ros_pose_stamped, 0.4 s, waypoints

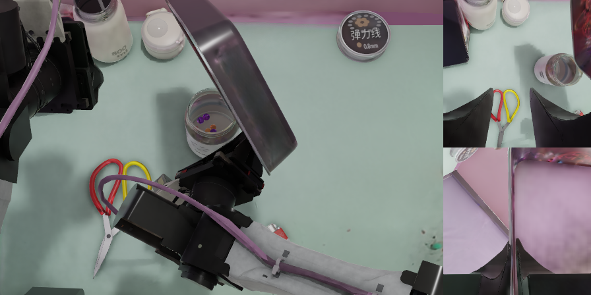R 258 -43 206, 90 -23 -38, 42 67 61, 3. L 305 177 266, 71 -20 -67, -8 -98 20, 41. Camera -1 -12 954, 30 1 -95, 4 -100 0
right_pose: {position: {x: 0.2575, y: -0.0434, z: 0.2057}, orientation: {x: 0.383, y: 0.736, z: 0.129, w: 0.543}}
right_gripper: {position: 0.0031}
left_pose: {position: {x: 0.3048, y: 0.1767, z: 0.2660}, orientation: {x: 0.914, y: 0.005, z: 0.390, w: 0.109}}
left_gripper: {position: 0.0407}

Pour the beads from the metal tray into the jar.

right_pose: {position: {x: 0.2541, y: -0.0481, z: 0.1995}, orientation: {x: 0.380, y: 0.732, z: 0.124, w: 0.552}}
right_gripper: {position: 0.0000}
left_pose: {position: {x: 0.3047, y: 0.1767, z: 0.2659}, orientation: {x: 0.914, y: 0.005, z: 0.390, w: 0.109}}
left_gripper: {position: 0.0410}
